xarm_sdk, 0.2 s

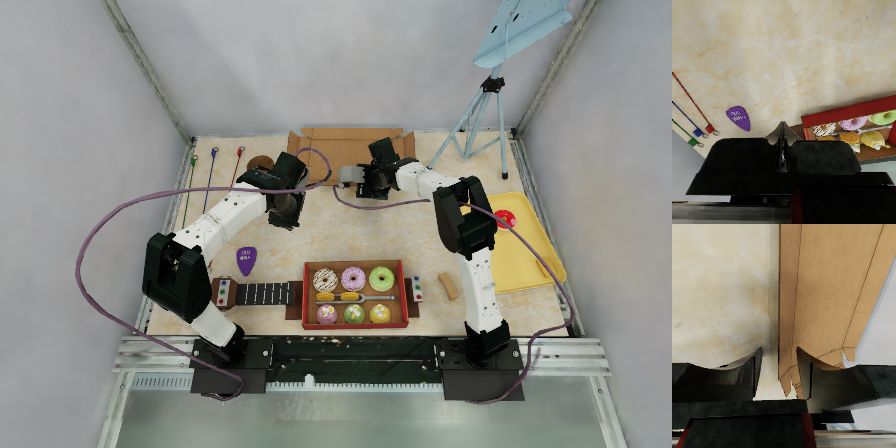R 509 -71 28, 43 39 -81, 89 -3 46, 52. L 305 162 132, 33 -8 -94, -25 -97 0, 0. Camera -162 0 960, 50 4 -87, 1 -100 -4
right.set_servo_cartesian([508.8, -71.4, 28.3, 150.7, -21.3, 99.7])
right.set_gripper_position(496)
left.set_servo_cartesian([305.2, 161.6, 132.3, -179.9, -19.7, -14.6])
left.set_gripper_position(0)

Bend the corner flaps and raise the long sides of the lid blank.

right.set_servo_cartesian([511.8, -69.9, 32.7, 149.9, -21.8, 99.9])
right.set_gripper_position(491)
left.set_servo_cartesian([305.4, 161.5, 132.6, -180.0, -19.7, -14.5])
